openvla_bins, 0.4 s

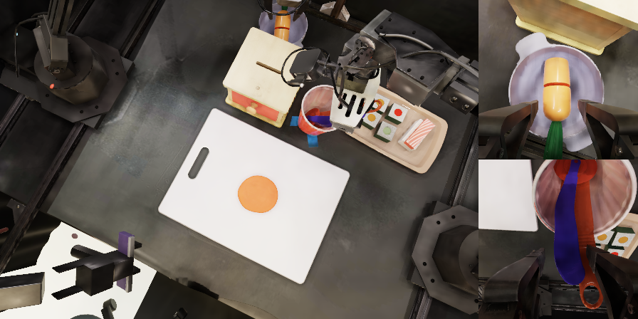R 211 -83 593, 14 35 93, 40 -88 27, 45. L 104 -341 727, -4 49 87, -100 -9 0, 47. Camera 707, 0 -19 -98

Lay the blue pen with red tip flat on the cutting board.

127 128 128 129 127 128 0 127 116 98 127 128 125 213
